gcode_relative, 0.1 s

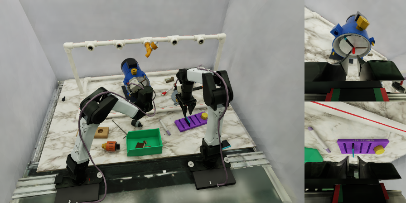R 286 -266 84, 0 0 -100, 24 -97 0, 24. L 430 -16 160, 98 21 -2, 20 -84 51, 26. Camera -425 22 886, 71 -9 -70, -12 -99 0

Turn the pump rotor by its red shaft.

T1 G91 G1 X-0.9 Y0.1 Z-3.2 A0.0 B0.0 C0.0 S24.3
T2 G91 G1 X2.1 Y0.8 Z1.1 A0.0 B-0.4 C0.0 S26.8
